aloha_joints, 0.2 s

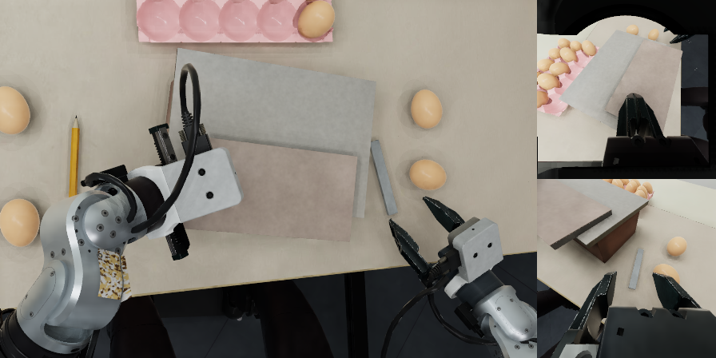R joints 4 -36 -13 -36 25 52 27, 265 -187 59, 71 38 -59, 50 -86 4, 50. L joints -45 53 -19 -10 -28 51 -57, 314 70 112, 27 -75 -60, -94 -34 0, 0. Camera 305 200 699, 1 -30 -95, 0 -95 30
[-0.792, 0.930, -0.331, -0.177, -0.488, 0.893, -1.001, 0.00, 0.065, -0.629, -0.218, -0.620, 0.437, 0.908, 0.472, 0.62]

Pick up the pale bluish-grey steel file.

[-0.867, 0.902, -0.393, -0.131, -0.460, 0.909, -1.016, 0.00, 0.069, -0.583, -0.218, -0.658, 0.443, 0.986, 0.400, 0.60]
